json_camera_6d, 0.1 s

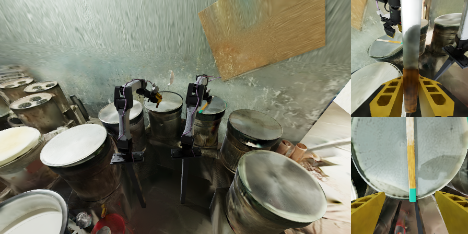R 234 -135 1181, 18 57 80, 85 32 -42, 94. L -120 -140 1095, 91 36 23, -10 70 -71, 23. Camera 1601, 0 -79 -61
{"right": {"position": [0.234, -0.135, 1.181], "rotation": [0.495, -0.758, 0.423, 0.849, 0.320, -0.420], "gripper": 0.094}, "left": {"position": [-0.120, -0.140, 1.095], "rotation": [0.413, -0.617, -0.670, -0.101, 0.701, -0.706], "gripper": 0.023}}

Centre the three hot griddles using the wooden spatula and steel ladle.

{"right": {"position": [0.237, -0.149, 1.172], "rotation": [0.483, -0.792, 0.374, 0.849, 0.319, -0.421], "gripper": 0.094}, "left": {"position": [-0.121, -0.135, 1.095], "rotation": [0.416, -0.639, -0.647, -0.100, 0.675, -0.731], "gripper": 0.000}}
